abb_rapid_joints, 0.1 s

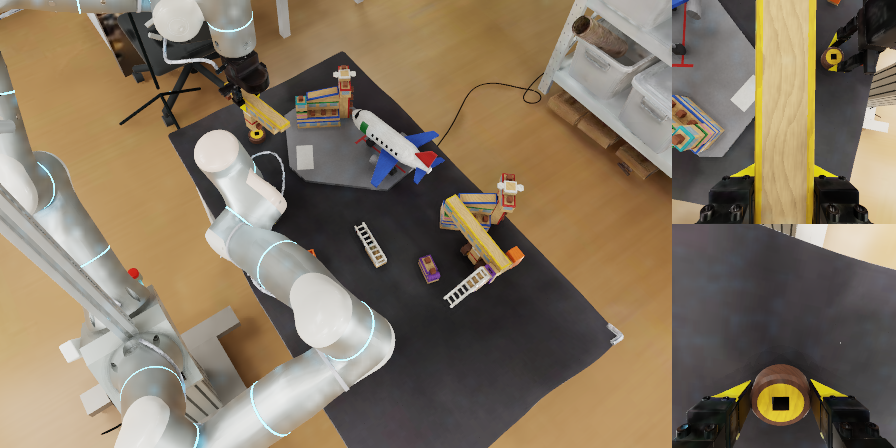R joints 17 -65 19 116 -84 29 -86, 449 103 34, 24 4 -97, -20 98 -1, 51. L joints -26 -19 23 97 37 15 62, 533 317 220, 0 -4 -100, -98 -18 1, 31. Camera 181 -611 1260, 28 41 -87, 83 -56 0
T_ROB_R: MoveAbsJ [17.0,-64.7,19.2,115.6,-84.2,28.9,-86.0], vmax, fine, tool0;
T_ROB_R: g_MoveTo 51.4;
T_ROB_L: MoveAbsJ [-26.1,-18.8,22.8,96.8,36.8,14.6,61.7], vmax, fine, tool0;
T_ROB_L: g_MoveTo 31.3;

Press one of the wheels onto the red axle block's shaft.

T_ROB_R: MoveAbsJ [19.2,-62.6,21.2,116.0,-84.1,28.4,-71.0], vmax, fine, tool0;
T_ROB_R: g_MoveTo 11.6;
T_ROB_L: MoveAbsJ [-24.5,-18.7,24.0,97.5,31.7,15.8,49.7], vmax, fine, tool0;
T_ROB_L: g_MoveTo 0.0;
